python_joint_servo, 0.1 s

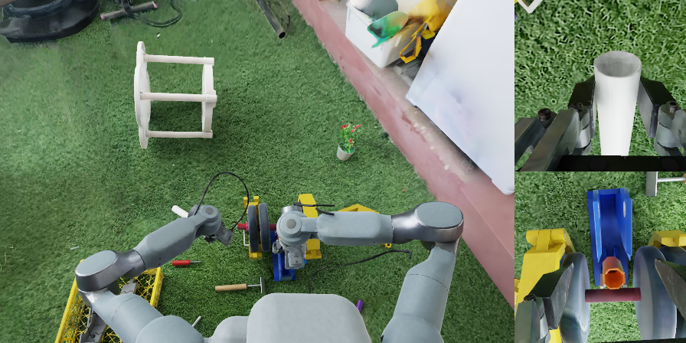R joints 14 63 -73 111 -21 9 -77, 321 -31 281, 1 -1 -100, -11 99 -1, 69. L joints 16 -40 54 -90 27 14 60, 411 245 121, 9 0 -100, -84 53 -7, 28. Camera 63 58 1472, 43 2 -90, 3 -100 -1
right.servo_j([0.251, 1.092, -1.274, 1.937, -0.369, 0.152, -1.350])
right.gripper.move(0.069)
left.servo_j([0.275, -0.697, 0.934, -1.576, 0.468, 0.248, 1.047])
left.gripper.move(0.028)

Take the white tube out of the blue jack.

right.servo_j([0.263, 1.093, -1.287, 1.938, -0.367, 0.148, -1.343])
right.gripper.move(0.070)
left.servo_j([0.324, -0.801, 0.999, -1.431, 0.570, 0.346, 1.010])
left.gripper.move(0.000)
